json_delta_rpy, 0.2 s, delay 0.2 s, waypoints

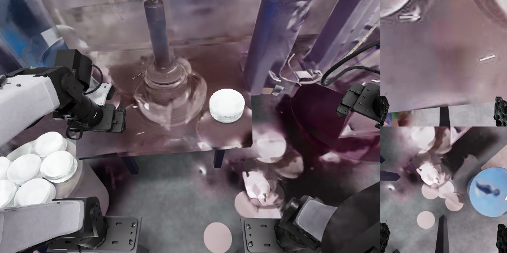R 195 -381 187, 28 -22 -93, -61 -79 0, 94. L 256 237 88, 33 -2 -95, -3 -100 1, 93. Camera -82 -9 561, 58 2 -81, 2 -100 -2

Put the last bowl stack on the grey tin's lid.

{"right": {"position": {"x": 0.6, "y": 0.6, "z": -0.4}, "rotation": {"roll": 0.0, "pitch": 0.3, "yaw": -0.4}}, "left": {"position": {"x": 12.0, "y": -129.8, "z": 40.0}, "rotation": {"roll": 0.5, "pitch": -0.2, "yaw": -22.1}, "grip": 1.00}}
